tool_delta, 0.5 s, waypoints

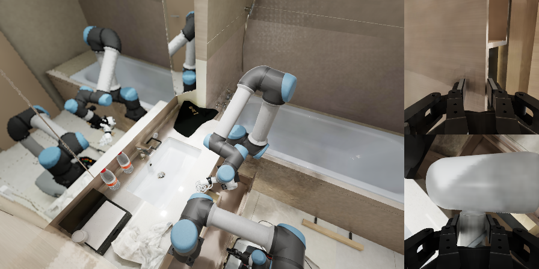R 112 1014 545, 1 91 41, 22 40 -89, 33. L 193 1503 255, -77 50 39, -45 -86 23, 29. Camera 1742, 0 75 66, 100 0 0

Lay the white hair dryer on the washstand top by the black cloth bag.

R448399524487520559467 L500500501500500500501
